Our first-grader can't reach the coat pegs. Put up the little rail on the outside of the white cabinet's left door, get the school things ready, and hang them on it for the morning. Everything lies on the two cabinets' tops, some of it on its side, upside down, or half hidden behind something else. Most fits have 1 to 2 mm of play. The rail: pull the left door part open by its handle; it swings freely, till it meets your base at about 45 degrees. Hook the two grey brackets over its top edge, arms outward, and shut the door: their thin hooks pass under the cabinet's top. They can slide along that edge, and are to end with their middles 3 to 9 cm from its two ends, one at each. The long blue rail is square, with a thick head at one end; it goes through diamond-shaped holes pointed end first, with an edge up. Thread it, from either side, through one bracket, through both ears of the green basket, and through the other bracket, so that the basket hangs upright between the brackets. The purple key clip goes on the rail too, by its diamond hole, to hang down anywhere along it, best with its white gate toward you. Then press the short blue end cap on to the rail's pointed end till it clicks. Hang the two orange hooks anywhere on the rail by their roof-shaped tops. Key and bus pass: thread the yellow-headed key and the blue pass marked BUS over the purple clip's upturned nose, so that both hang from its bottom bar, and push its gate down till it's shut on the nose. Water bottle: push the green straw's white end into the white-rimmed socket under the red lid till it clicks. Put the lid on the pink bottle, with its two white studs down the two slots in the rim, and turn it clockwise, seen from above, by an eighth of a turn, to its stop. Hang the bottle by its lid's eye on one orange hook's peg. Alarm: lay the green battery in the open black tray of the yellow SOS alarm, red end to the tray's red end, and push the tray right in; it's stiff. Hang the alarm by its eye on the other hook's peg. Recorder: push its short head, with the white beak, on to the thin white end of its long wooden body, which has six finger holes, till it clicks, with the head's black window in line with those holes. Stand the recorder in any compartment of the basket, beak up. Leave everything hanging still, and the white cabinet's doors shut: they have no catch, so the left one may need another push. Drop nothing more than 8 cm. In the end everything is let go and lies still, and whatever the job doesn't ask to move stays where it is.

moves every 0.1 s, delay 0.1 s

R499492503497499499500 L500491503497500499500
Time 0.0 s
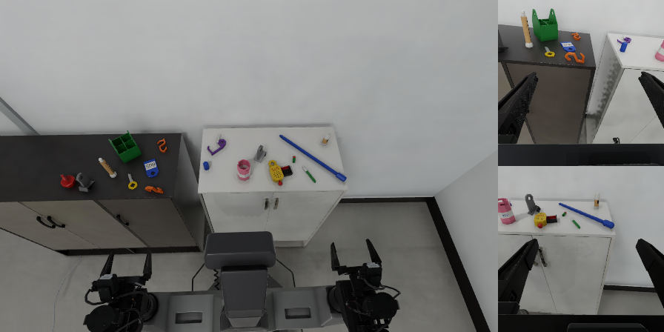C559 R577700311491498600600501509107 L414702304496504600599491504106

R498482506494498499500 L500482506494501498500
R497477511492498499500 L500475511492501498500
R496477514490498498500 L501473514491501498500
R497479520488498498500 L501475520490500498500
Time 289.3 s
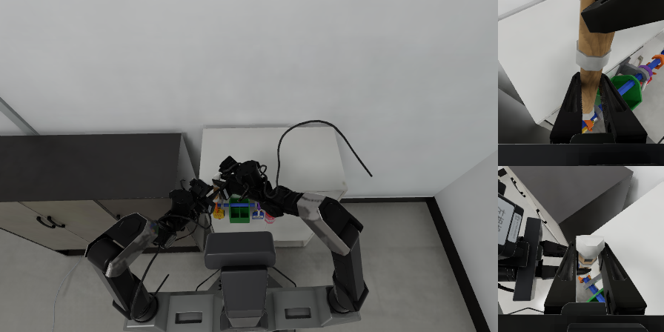C559 R472696362424543548558513580023 L473712361553538576581504441017

R500504500 L501498500
R500504499 L501498500
R500504499 L501498500
R500507499 L501498500
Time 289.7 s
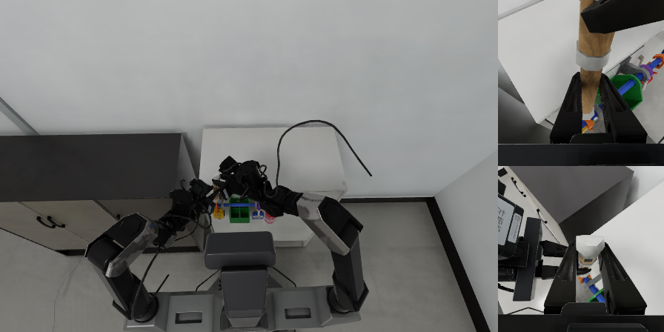C559 R472696362423542548558513581023 L473712361553538576581505441017

R500509499
R500512499
R500514499 L501498500
R500516499498501498490 L501498500
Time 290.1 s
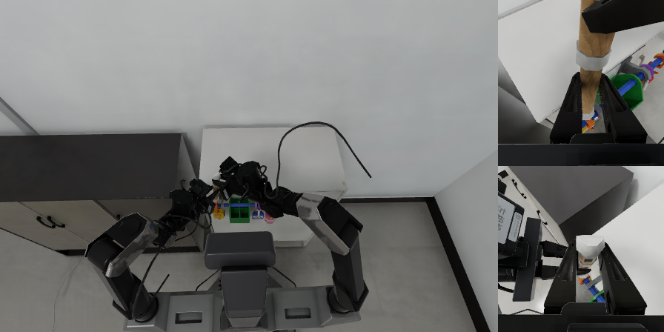C559 R472696362423541549558513581023 L472713361552538576581505442017

R499518499498501497490 L502497500
R499517498498500497490 L502496500
R500516498498500497490 L502495500
R500515499498500497490 L503494500
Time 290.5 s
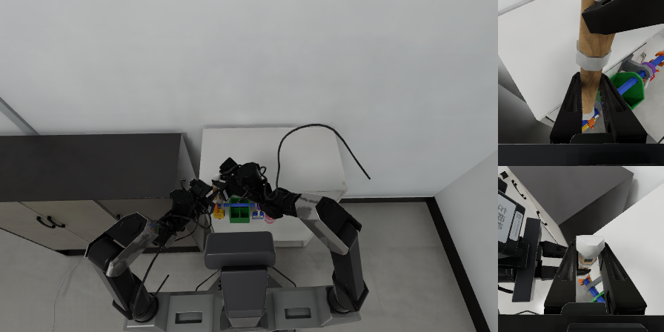C559 R472697362423540549558513581023 L472713361552539576581505442017

R500514499497500497490 L503494500
R500514498497500497490 L503494500
R501514499498500497490 L503493500
R501514499498500497490 L503493500
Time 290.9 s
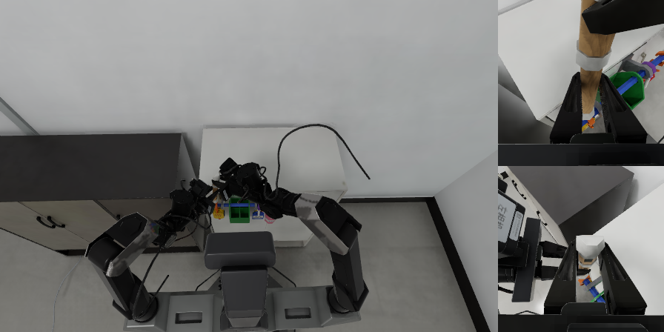C559 R472697362423540549558513581023 L472713361552539576581505442018

R501514499498500497490 L503494500
R502506500498500497490 L503494500
R503497501498500497490 L503493500
R504491501498500498490 L503493501
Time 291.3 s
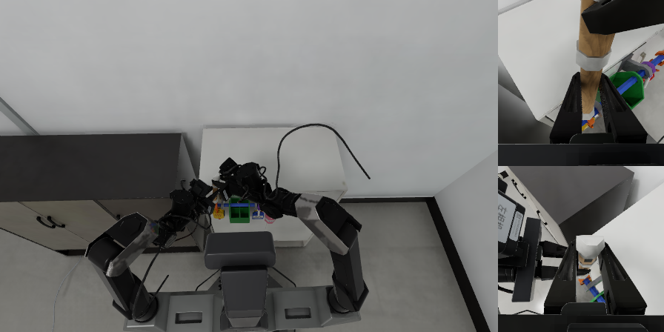C559 R472696362423543548558513581023 L473713361553538576581504441018

R504486501 L502495501
R503482501
R503478501 L498503500
R502482501 L497506500498499502490
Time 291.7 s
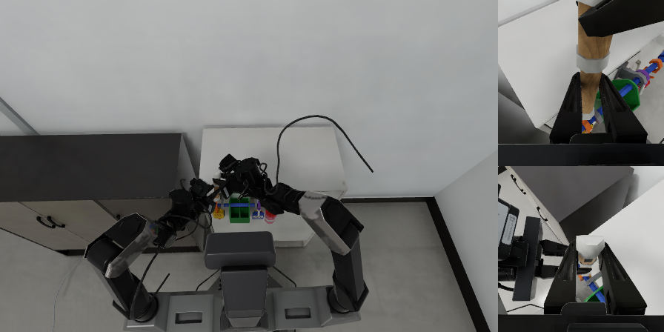C559 R473694362425546547558513580023 L474709362555534576580504440018

R501485501 L496508500497499503490
R501488501502501502490 L496510500497499503490
R501488501502501502490 L496508500498498502490
R501487501503501502490 L497507500498499502490
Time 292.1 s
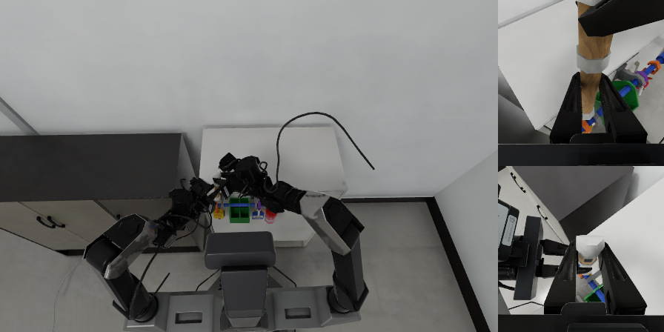C559 R473694362425547547558513580023 L474709362555535576580504440018

R501487501503500502490 L497506499
R500489501 L498505499
R501491500 L499503499
R500491500 L499503499
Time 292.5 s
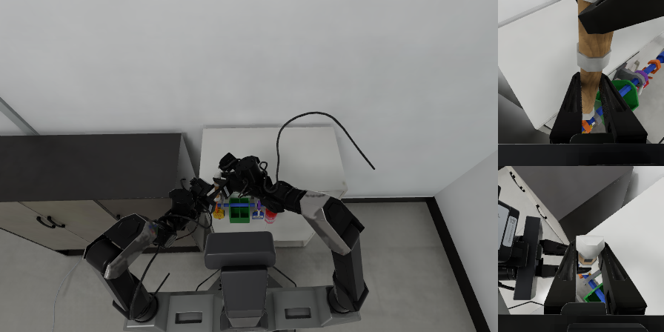C559 R473693362425547547558513580023 L474709361555535576580504440018

R500492500 L499504499
R500493501 L499504500
R500494501 L499504500
R500494501 L499504500
R499495501 L499504499
R500503500 L501498500
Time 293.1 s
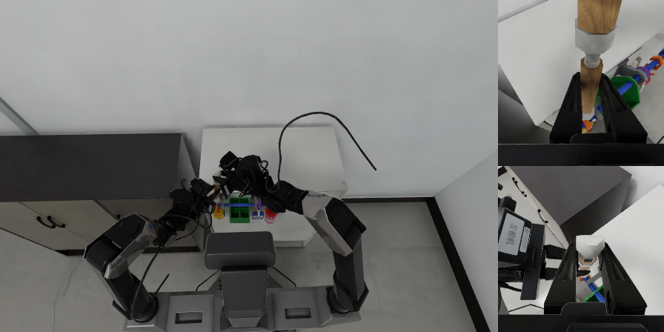C559 R473688362423542549558512581023 L473713361553539575580504441018

R500512499497500497490 L502493502502500498490
R500512500498500498490 L501494502
R500509500 L501495501
R500505499 L501497500
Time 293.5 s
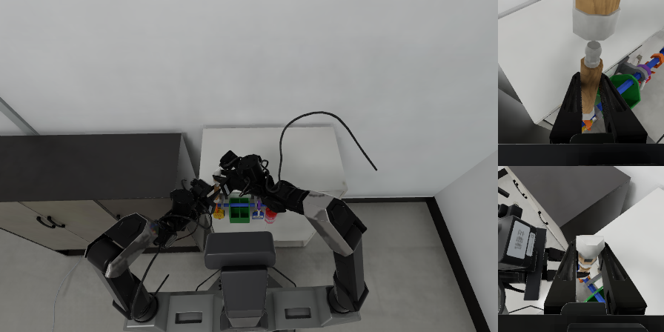C559 R473690362424544548558513581023 L474712361554538575580504441018

L501497500
L500498500
hold
hold
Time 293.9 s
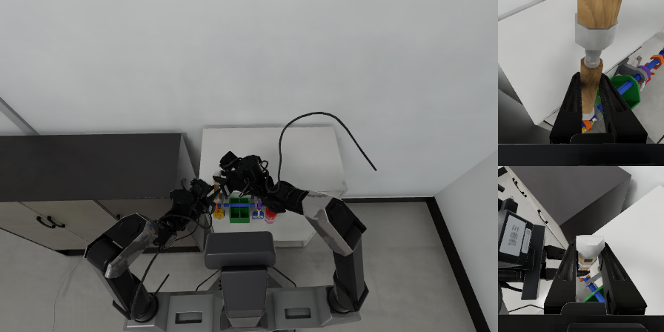C559 R473691362424544548558513581023 L474711361554537576580504441018

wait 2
R500502500 L499501500
R499505500499500499490 L498502500501500502490
R499504500 L499502500
R500502500 L499502499
L499502499
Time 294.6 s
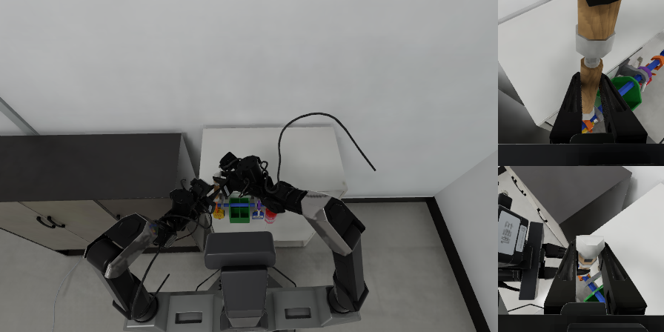C559 R473692362424545548558513580023 L473711361553537576580506441018

L499502499
L499502499
hold
hold
hold
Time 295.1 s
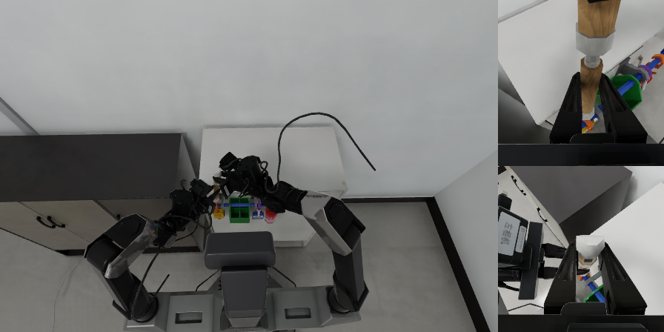C559 R473692362424545548558513580023 L473711361553538576580506441018

hold
R499502500
R499503500
R499507499
R498509499
R498511498
R499513498
R499514498
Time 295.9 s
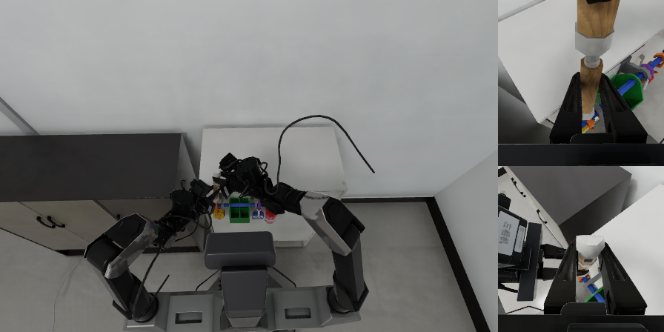C559 R473693362424543549558512581023 L472712361552538576581506441018

R499514498 L501499501
R499517498 L501498501
R499517499 L501498501
R500512500
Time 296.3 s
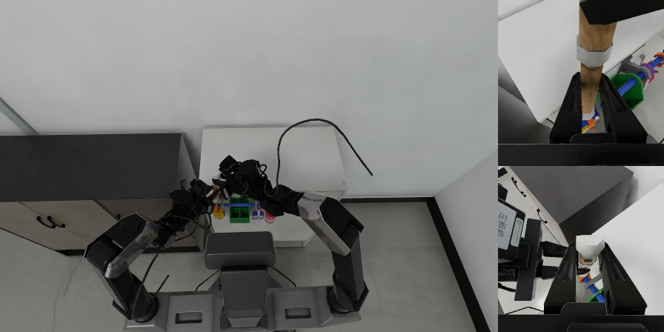C559 R472695362423542548558512581023 L472712361552539576581506442018

R500510499 L501498500
R500510499 L501498500
R501510499 L501499500
R501509499 L501498500
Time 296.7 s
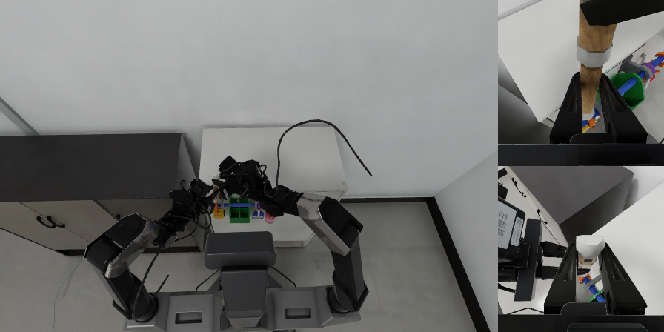C559 R472697362424543548558512581023 L472712361552538576581506441018

R501505500
R500503500
R500503500
R500502500
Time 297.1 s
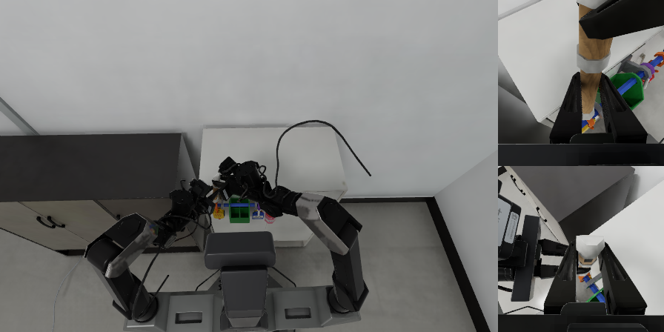C559 R472697362424544548558513581023 L472712361552539576581506441018

hold
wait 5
R500504499
R500508499
R499511499
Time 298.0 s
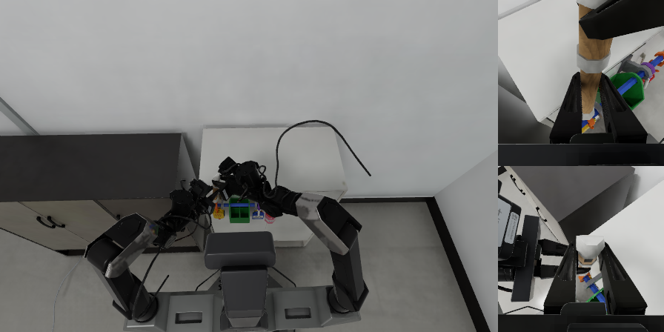C559 R472697362424543548558512581023 L472713361552539576581506442018

R499513499 L501498501
R501506500 L502498500
R503499501 L502497500
R503494501 L502497500
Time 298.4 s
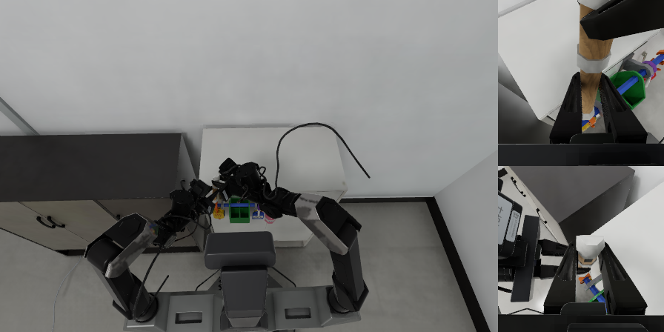C559 R472697362424543548558512580023 L472713361552539576581506442018

R502490501 L501498501
R502492500
R501495500
R500496500 L499503499
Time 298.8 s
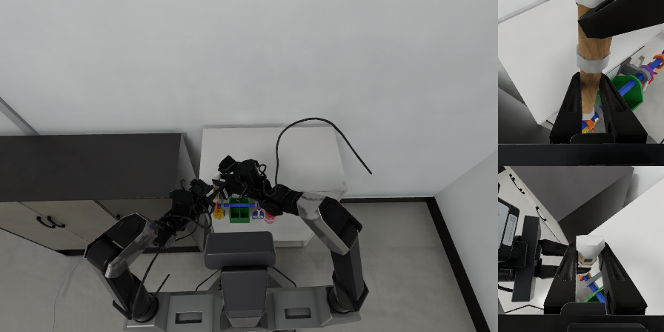C559 R472696362424545548558513580023 L473711361553537576581506441018

R500496500 L499503500
R500496500 L499503500
R500497500 L499503500
R500497500 L499503500
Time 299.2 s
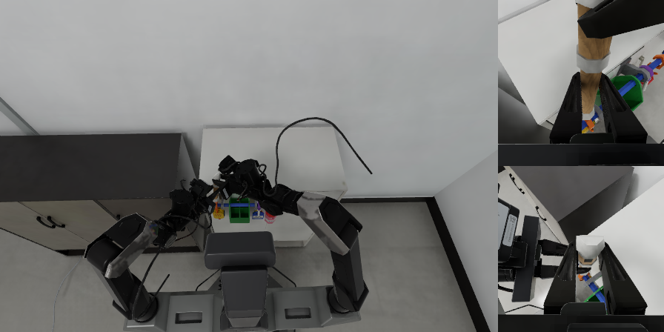C559 R472696362424545548558513580023 L473711361553537576581506441018

R500497500 L499503499
R500497500 L499503499
R500497500 L499503499
R500497500 L499502499
R500497500 L499502499
R500498500 L499502500
R500498500 L499502500
L499502500
L500502500
L500502499
L500502500
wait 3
R501497500
R501494501
R501494501
R500495501
R500496501
R500496501
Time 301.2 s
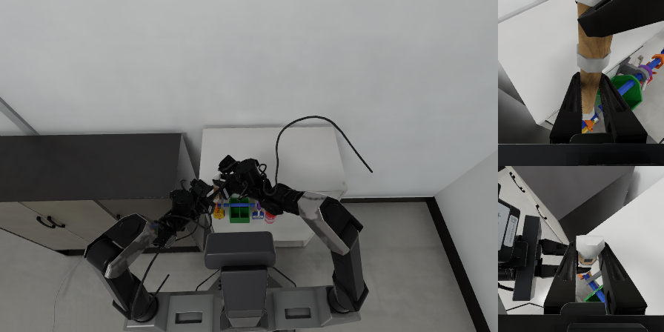C559 R472696362425546547558513580023 L473711361553537576580506441018

R500496501
R500496501
R500497501
R500497501
R500498500
hold
R501497500
R501495500
R501495500
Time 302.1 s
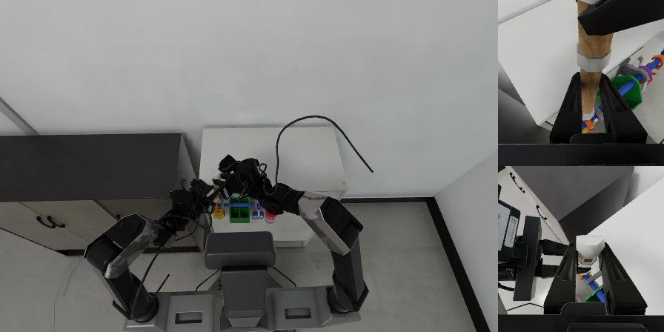C559 R473695362425546547558513580023 L474711361554537576580506441018

R500496501
R500497501
R500497501
R500497500
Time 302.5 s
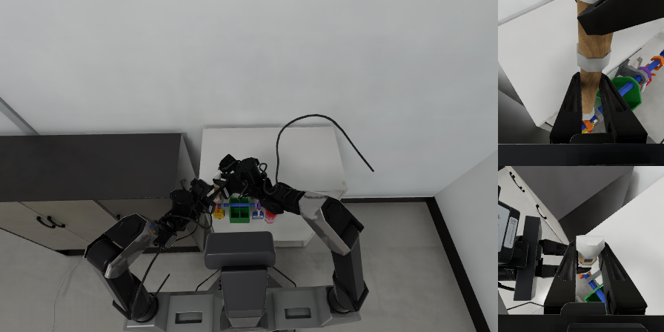C559 R473695362425546547558513580023 L474710361554536576580506441018

R500497500
R500498500
R500498500
R500498500
R500498500
hold
R499502500
R498505499
R498508499
R498507499
R498509499
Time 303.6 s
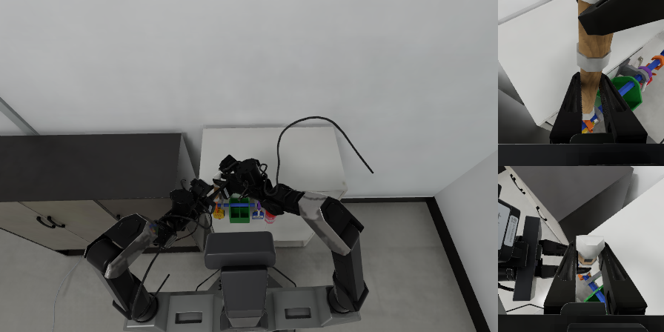C559 R473695362424544548558513580023 L473711361553537576580506441018

R498512498
R498513498
R499512499
R499510499
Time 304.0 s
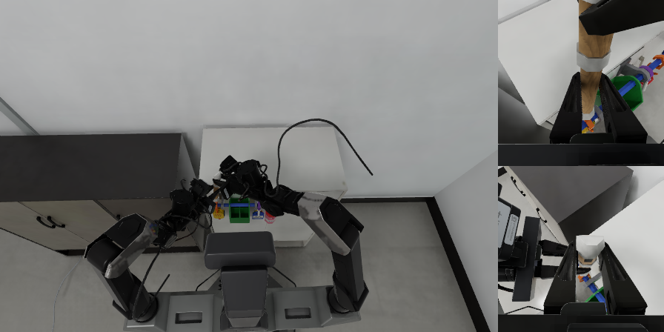C559 R473695362424543548558513580023 L473711361553537576581506441018

R499509499
R499509499
R499510499
R499509499
R499507499
R500505499
